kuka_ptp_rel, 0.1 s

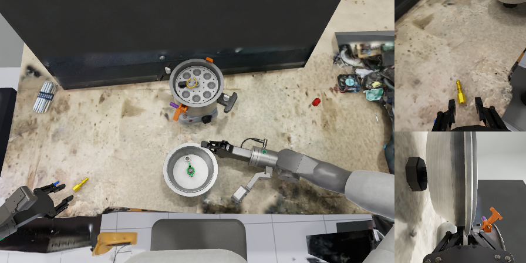R joints 71 50 -120 -92 -33 -15 -46, 390 -17 65, 26 97 0, 1 0 100, 5. L joints -75 125 108 -117 -50 -10 -44, 254 370 54, 55 -58 -61, -76 -64 -8, 33. Camera 146 0 849, 34 0 -94, 0 -100 0

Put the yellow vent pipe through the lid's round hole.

R: GRIP(0.0)
L: PTP_REL {A1 0.07, A2 -0.03, A3 0.20, A4 0.03, A5 -0.28, A6 0.18, A7 0.44}
L: GRIP(32.0)
